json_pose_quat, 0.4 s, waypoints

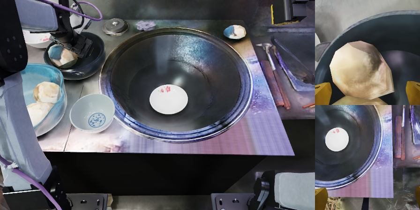R 272 -270 327, 49 1 -87, 0 -100 -1, 93. L 534 297 67, 61 16 -78, -27 -88 -39, 76. Camera -64 0 544, 57 1 -82, 0 -100 -1
{"right": {"position": [0.272, -0.270, 0.327], "rotation": [0.004, -0.968, 0.002, -0.251], "gripper": 0.093}, "left": {"position": [0.534, 0.297, 0.067], "rotation": [0.148, -0.923, 0.194, -0.297], "gripper": 0.076}}

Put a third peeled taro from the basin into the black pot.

{"left": {"position": [0.438, 0.250, 0.205], "rotation": [0.127, -0.937, 0.232, -0.230]}}
